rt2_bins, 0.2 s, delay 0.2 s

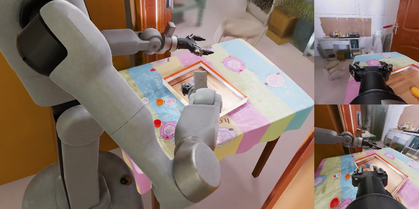R 452 16 111, 34 78 -53, 92 -38 2, 45. L 662 215 102, 95 -16 -27, -17 -99 0, 102. Camera -13 -680 896, 28 61 -74, 91 -41 0

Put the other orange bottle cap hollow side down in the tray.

0 98 126 116 133 124 113 140 128 128 128 128 128 128 0
